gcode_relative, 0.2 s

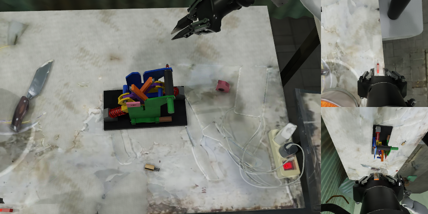R 543 -60 336, -5 69 -73, -99 -10 -3, 14. L 201 412 66, 2 -1 -100, -100 9 -2, 30. Camera 119 -7 996, 35 -2 -94, -5 -100 0

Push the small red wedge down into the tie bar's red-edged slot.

T1 G91 G1 X0.0 Y0.0 Z0.0 A0.0 B0.0 C0.0 S12.5
T2 G91 G1 X-0.3 Y-0.2 Z-10.6 A0.0 B0.0 C0.0 S31.0
